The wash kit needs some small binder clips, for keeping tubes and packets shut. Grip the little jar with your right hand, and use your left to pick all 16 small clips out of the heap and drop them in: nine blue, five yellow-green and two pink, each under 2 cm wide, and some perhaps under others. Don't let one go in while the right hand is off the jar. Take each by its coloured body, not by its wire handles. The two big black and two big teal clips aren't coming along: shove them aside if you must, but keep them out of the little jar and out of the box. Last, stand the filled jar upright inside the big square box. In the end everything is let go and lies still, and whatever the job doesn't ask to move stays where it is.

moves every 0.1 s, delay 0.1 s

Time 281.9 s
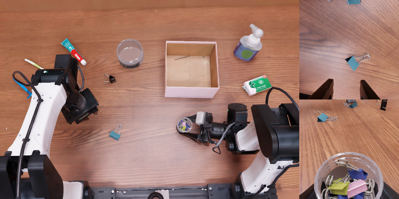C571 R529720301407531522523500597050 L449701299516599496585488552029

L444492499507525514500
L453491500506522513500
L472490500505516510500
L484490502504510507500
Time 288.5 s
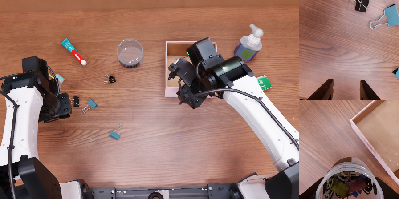C571 R531684326480596520573501568049 L431699299502600499596498529029

R521498573503555499500
R521503567505553500500
R518505554506547501500
R516504545507543501500
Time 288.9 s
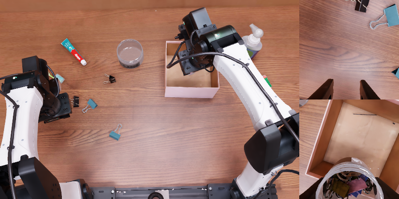C571 R536686347493595529597499525049 L431699299502600499596498529029

R513507529506530501500
R511511518505519501500
R510512509503511500500
R511516502500506498500
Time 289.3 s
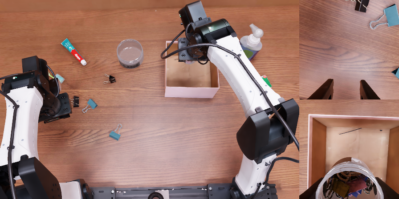C571 R537687355498593536600501503049 L431699299502600499596498529029

R510513499499504497500
R510509500500504498500
R509507501500503498500
R509506500500503498500
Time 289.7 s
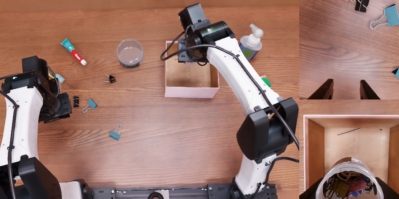C571 R537689354498594535600501501049 L431699299502600499596498529029

R509506500500503498500
R509506500500503498500
R508503501500502498500
R505500501
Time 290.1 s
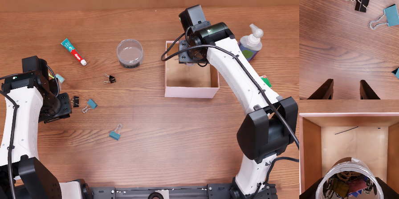C571 R539691354500594534600500499049 L431699299502600499596498529029

R502499501
hold
hold
hold
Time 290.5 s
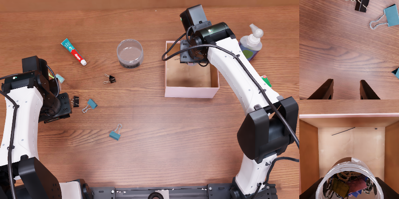C571 R540691354501594535600499499049 L431699299502600499596498529029

R500510500
R500521500
R501538497
R501548496
R501554495
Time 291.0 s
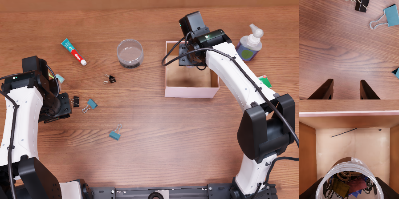C571 R539701356500593537600500499049 L431699299502600499596498529029

R501557495
R501553495497500499500
R502547494496500499500
R502531495497500499500
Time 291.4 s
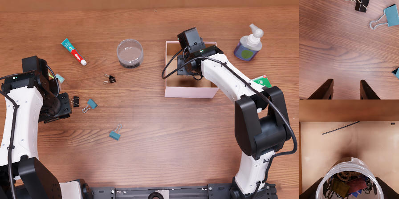C571 R539718355500593537600500499049 L431699299502600499596498529029

R501519497
R500511498
R500510498
R500510497
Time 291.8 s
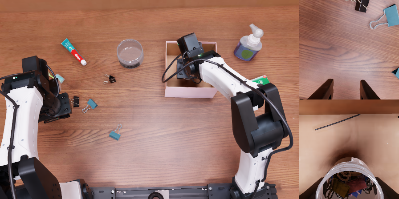C571 R539720355500593537600500499049 L431699299502600499596498529029

R501510497
R501509497
R500509498
R500508498
R500508498
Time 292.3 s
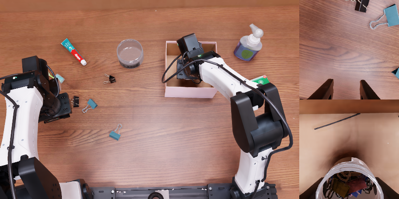C571 R540721355501593537600500499049 L431699299502600499596498529029

R500506498
R500505498
R500505498
R500504498
R500504498
R500504498
R500504498
R500504499
R500504498
R500504499
R500504499
R500503499
R500503499
R500503499499500500521
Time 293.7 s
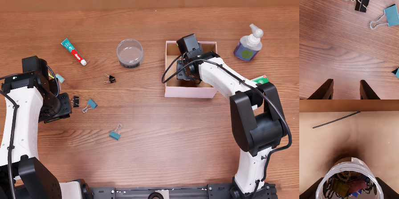C571 R540722354501593536600500499053 L431699299502600499596498529029

R500503499499500500521
R500499499500500500512
R498489503
R498487504
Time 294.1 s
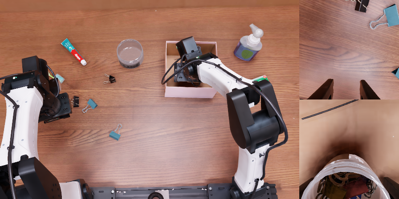C571 R540726353502594533600498498069 L431699299502600499596498529029

R498488504
R496480510
R494472516
R494459517503500501500
R494453514504500501500
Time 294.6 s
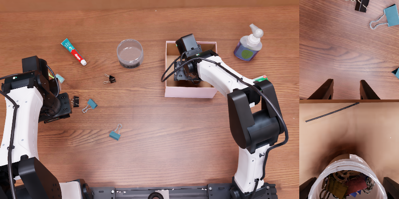C571 R540720355502595532600498498069 L431699299502600499596498529029

R497440507503500501500
R498425504504500502500
R502413494507500503500
R505411481508500503500
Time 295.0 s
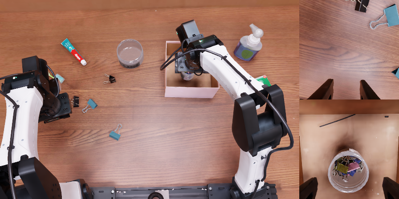C571 R540703353503595530600497498069 L431699299502600499596498529029

R512434460506500502500
R516456450506500502500
R518482447
R515496453
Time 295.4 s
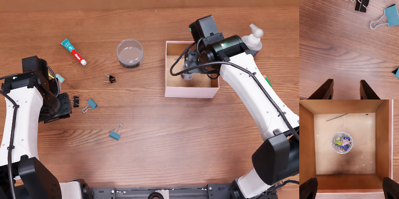C571 R547684336501593537600500498069 L431699299502600499596498529029

R507503472
R502503486
R500503494
R500502496
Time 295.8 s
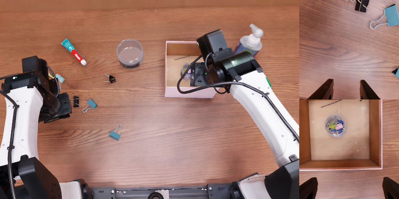C571 R548684332501593536600500497069 L431699299502600499596498529029

R500501497
R500501497
R500501497
R500501497
hold
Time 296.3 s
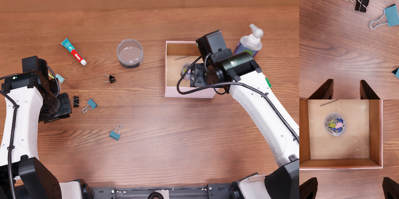C571 R548685331501593536600499498069 L431699299502600499596498529029

hold
hold
hold
hold
